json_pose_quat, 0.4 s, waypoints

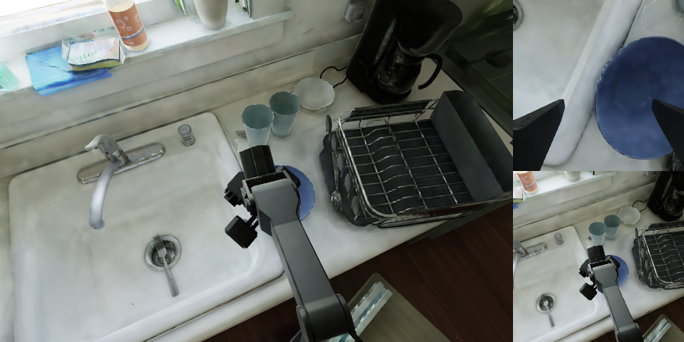R 321 -174 106, 27 -17 -95, 9 -98 20, 86. Camera 150 -1 750, 34 -32 -88, -68 -73 0
{"arm": {"position": [0.321, -0.174, 0.106], "rotation": [0.093, 0.985, 0.060, 0.132], "gripper": 0.086}}

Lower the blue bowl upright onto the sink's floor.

{"arm": {"position": [0.319, -0.171, 0.080], "rotation": [0.094, 0.985, 0.060, 0.133], "gripper": 0.068}}
